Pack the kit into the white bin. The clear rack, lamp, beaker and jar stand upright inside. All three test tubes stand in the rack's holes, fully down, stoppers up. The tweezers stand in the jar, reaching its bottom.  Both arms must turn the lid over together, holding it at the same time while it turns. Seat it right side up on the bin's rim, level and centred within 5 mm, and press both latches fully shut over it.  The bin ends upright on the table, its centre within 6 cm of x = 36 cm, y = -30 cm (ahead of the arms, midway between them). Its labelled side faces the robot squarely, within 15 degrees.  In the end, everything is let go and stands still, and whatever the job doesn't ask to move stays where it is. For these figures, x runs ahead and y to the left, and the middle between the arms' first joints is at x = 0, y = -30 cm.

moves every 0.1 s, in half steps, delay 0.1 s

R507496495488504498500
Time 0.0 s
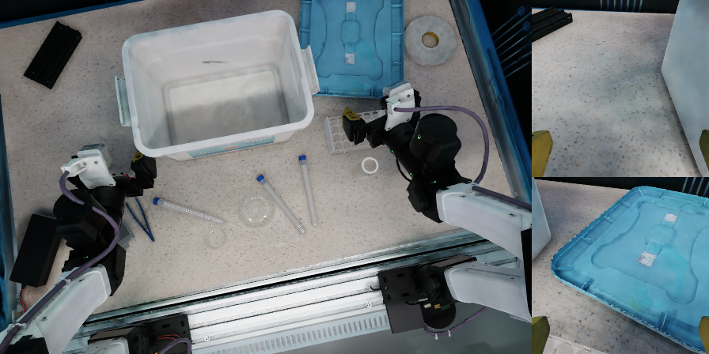C581 R553668317462540584590497543093 L427668291494540592599490511093

R516492491476510495500
R522496480465512491500
R525494477461514490500
R530514463453516488481
R535532450446516485480
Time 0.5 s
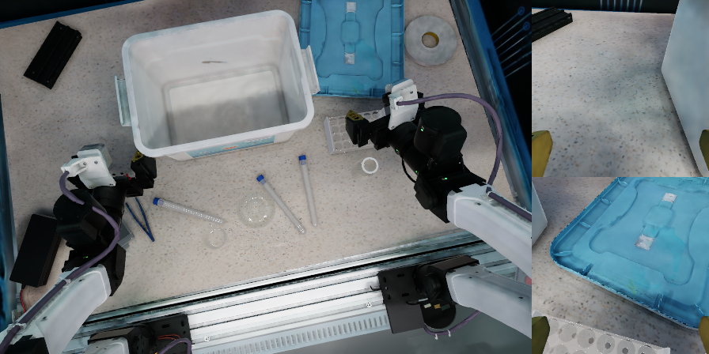C581 R556668314467556576592500539084 L427668291494540592599490511093

R538534442444518485469
R539524439446518483479
R541506439450518484460
R545492438452520484470
R536486454466516489485
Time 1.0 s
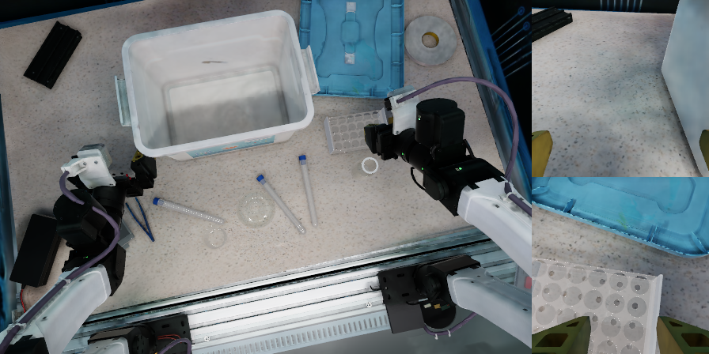C581 R561673305478578558595502532032 L427668291494540592599490511093

R535484456467516489493
R537484459467518489493
R533480466473516491500
R526466495483518492500
R517458518489518494500
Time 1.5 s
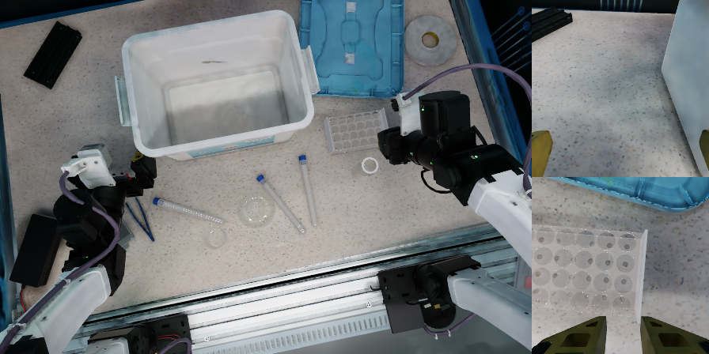C581 R565671298487589544597502525019 L427668291494540592599490511093

R514464521493516494500
R512480513495512497500
R515500495493508496500
R514502491493508496500
R513500495495506497500
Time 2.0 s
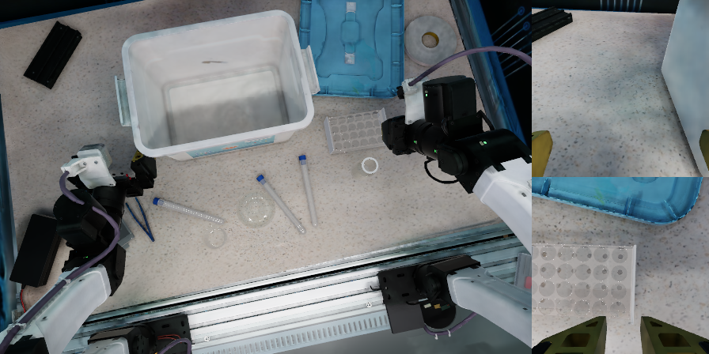C581 R565666302489589544598502520019 L427668291494540592599490511093

R513500497495506497500
R511498498496504497500
R506496501
R501494504
R501496504
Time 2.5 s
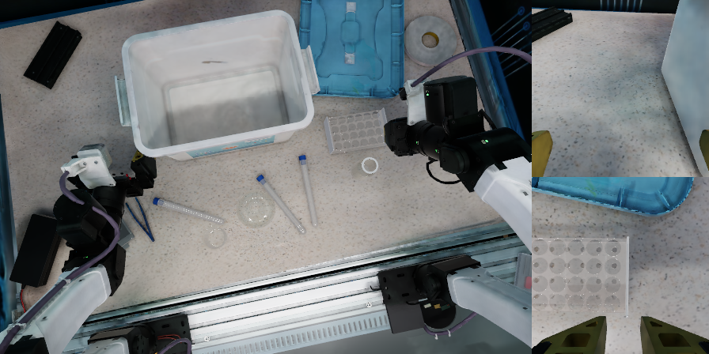C581 R567667301491590542598501518019 L427668291494540592599490511093

hold
hold
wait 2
R502522513500502500500
R502538521
R502538523
